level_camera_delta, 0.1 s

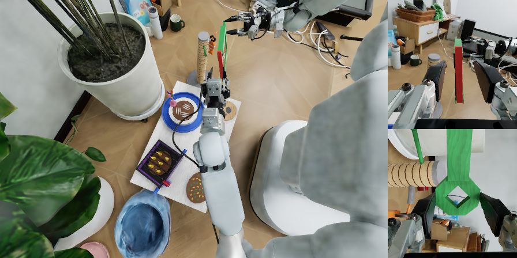R 153 597 686, -96 26 12, -25 -96 14, 54. L 83 485 363, 12 10 99, 97 -20 -10, 36. Camera 1068, 0 96 29, 100 0 0

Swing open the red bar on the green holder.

R497492500501500504459 L501501507499502500499
